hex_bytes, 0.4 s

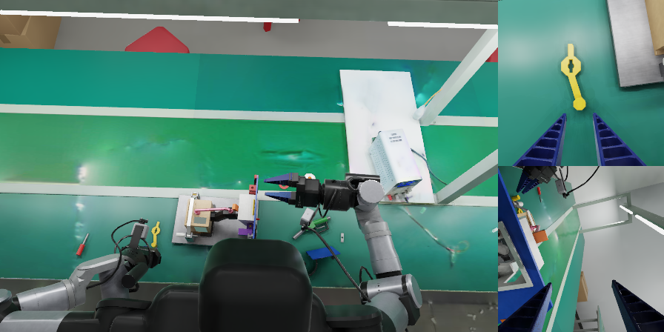R 67 962 363, -99 11 7, -9 -98 20, 69. L -312 1182 230, 9 87 49, 98 0 -18, 32. Camera 1227, 1 91 41, 100 -1 0

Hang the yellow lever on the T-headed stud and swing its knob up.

80080080080080080053B8018028A4800800800B2C
